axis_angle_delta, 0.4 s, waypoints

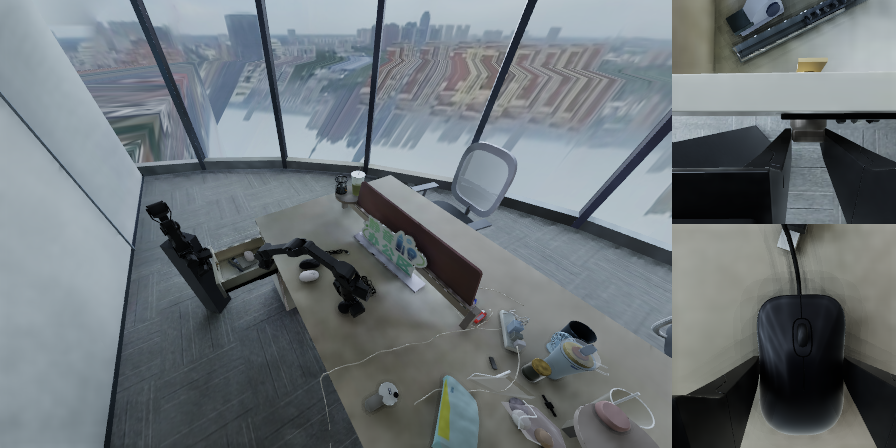R -96 -805 21, 10 -8 -99, -69 -72 -1, 54. L -34 102 -142, 31 -24 -92, -66 -75 -3, 18. Camera -640 -915 991, 72 23 -66, 31 -95 0

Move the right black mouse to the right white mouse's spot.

right position: 0.0 0.0 0.0; rotation: 0.37 -0.93 -0.01 0.3; gripper: 7.8
left position: 0.0 0.0 0.0; rotation: -0.61 -0.60 0.52 0.1; gripper: 1.3
